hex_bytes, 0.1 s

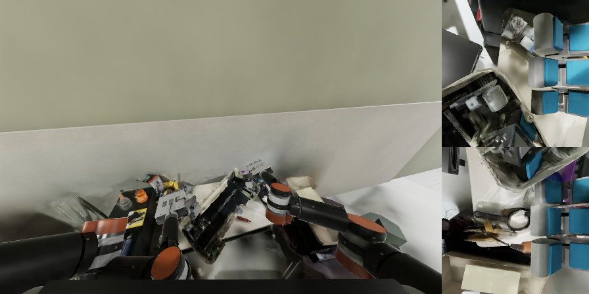R 206 567 524, 34 92 -20, -42 -4 -91, 0, tips -100 -74 130, -83 -86 116, -50 -88 92, -26 -103 86. L -144 551 340, 19 98 -12, -76 22 62, 0, tips -97 74 130, -80 84 110, -49 88 90, -24 103 80. Base. Camera 755, 0 50 87, 100 0 0

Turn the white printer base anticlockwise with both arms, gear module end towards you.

800800800800800800FFF800800800800800800800800800800800800800800800800800800FFF80080080080080080080080080080080080080B7C8821
